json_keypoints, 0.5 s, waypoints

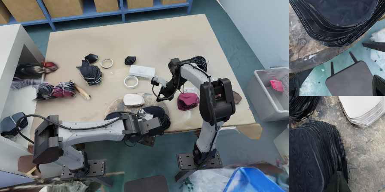R 297 -107 114, -16 60 -78, 87 -29 -40, 0. L 109 -11 110, 30 -13 -94, -37 -93 1, 83. Camera -162 -13 861, 54 -2 -84, -7 -100 -2
{"right": {"points": [316.2, -179.0, 207.8, 288.0, -104.4, 117.7, 305.3, -110.2, 109.6]}, "left": {"points": [73.0, 4.3, 223.1, 90.3, -59.0, 110.2, 128.6, 36.6, 109.4]}}

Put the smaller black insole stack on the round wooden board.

{"right": {"points": [324.7, -185.3, 209.5, 295.7, -107.5, 122.3, 313.5, -112.1, 114.5]}, "left": {"points": [71.5, -3.7, 228.3, 100.8, -67.7, 118.2, 132.9, 30.4, 118.1]}}
